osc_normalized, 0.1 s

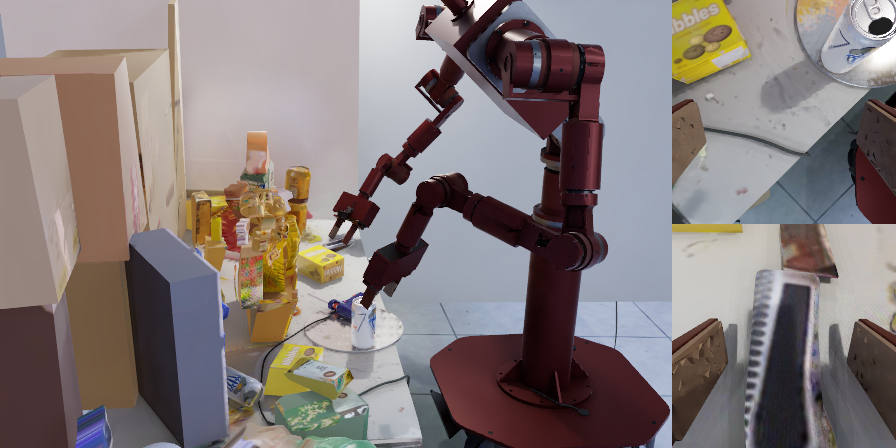R 288 -526 44, 55 37 -75, 56 -83 0, 57. L 286 240 201, 30 -30 -90, -72 -70 -1, 74. Camera 537 1776 934, -10 -93 -34, -99 10 0

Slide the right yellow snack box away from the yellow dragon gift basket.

[0.026, 0.068, 0.108, -0.016, 0.017, -0.007, -0.55, 0.000, 0.000, 0.000, 0.000, 0.000, 0.000, -0.99]
